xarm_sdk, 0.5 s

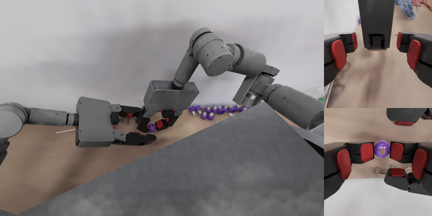R 433 -118 122, 5 35 -94, 16 92 35, 7. L 437 -97 155, -12 -78 -61, -98 19 -4, 106. Base. Head -25 55. Camera 126 -28 778, 50 -22 -84, -42 -91 -1
right.set_servo_cartesian([432.7, -117.7, 122.0, 159.4, -0.3, 170.4])
right.set_gripper_position(58)
left.set_servo_cartesian([436.6, -96.6, 154.6, -176.5, -52.0, -103.4])
left.set_gripper_position(850)
base.move(0.0, 0.0, 0.0)
head.move(-25.0, 54.9)

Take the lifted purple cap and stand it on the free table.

right.set_servo_cartesian([432.8, -117.6, 122.1, 159.3, -0.3, 170.5])
right.set_gripper_position(0)
left.set_servo_cartesian([436.1, -102.3, 148.3, -176.6, -52.0, -103.4])
head.move(-24.9, 54.8)
